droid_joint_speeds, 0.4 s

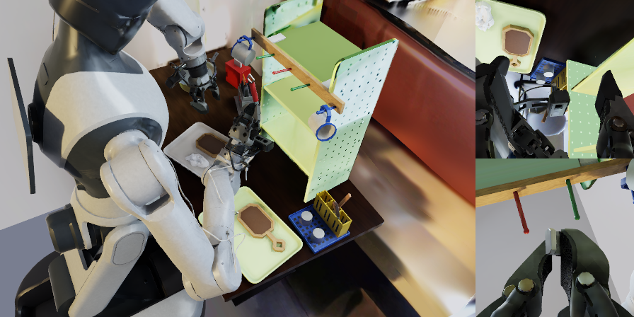R joints -65 -51 25 -109 118 -42 46, 386 -54 367, 68 33 66, -33 94 -14, 6. L joints -85 -93 73 -131 131 24 7, 304 92 295, 12 -27 -96, 89 46 -1, 65. Camera -40 -735 1077, 31 57 -76, 88 -47 0

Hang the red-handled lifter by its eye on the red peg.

[-0.23, -0.23, 0.13, -0.15, 0.00, -0.27, -0.09, 1.00, 0.45, -0.28, -0.05, 0.15, -0.18, -0.16, 0.07, 0.45]
